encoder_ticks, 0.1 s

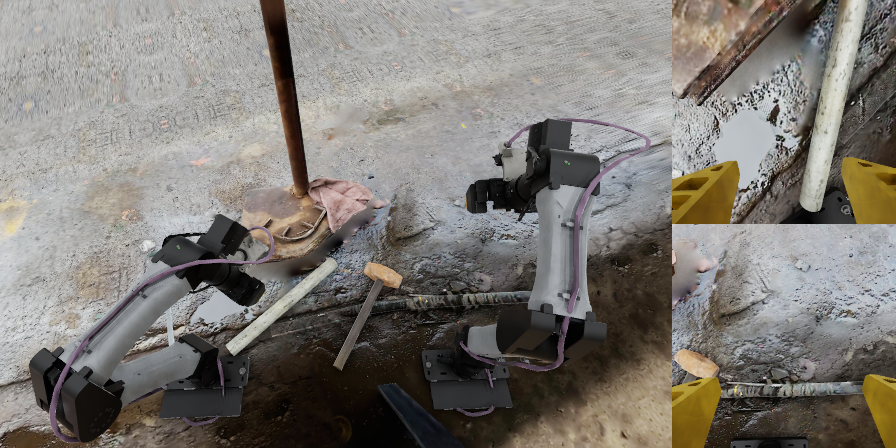R joints -14 76 96 -84 -5 -12, 266 -359 297, 44 -1 -90, -1 -100 1, 94. L joints -31 57 51 -68 2 6, 165 207 143, 23 -17 -96, -60 -80 0, 66. Camera -190 -3 916, 56 -1 -83, -3 -100 -1
1893,2915,3146,1088,1988,1908,94,1701,2701,2633,1277,2067,2119,66

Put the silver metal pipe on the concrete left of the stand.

1893,2915,3146,1088,1988,1908,94,1606,2702,2581,1342,2052,2072,62
